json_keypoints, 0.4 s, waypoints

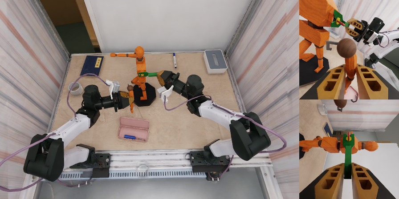R 336 -52 281, 61 79 0, 0 0 100, 14. L 249 85 224, 26 -96 -12, -82 -29 50, 20. Camera -171 4 939, 50 -1 -87, -2 -100 0
{"right": {"points": [262.5, -147.1, 280.5, 336.2, -52.3, 264.1, 336.0, -52.3, 297.6]}, "left": {"points": [217.7, 199.9, 238.1, 232.9, 79.2, 234.2, 265.8, 90.7, 214.2]}}

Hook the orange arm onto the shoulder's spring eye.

{"right": {"points": [262.4, -147.7, 280.8, 336.5, -53.3, 271.1, 336.4, -53.3, 291.1]}, "left": {"points": [233.2, 190.0, 256.2, 238.9, 69.7, 257.6, 257.7, 72.2, 251.0]}}
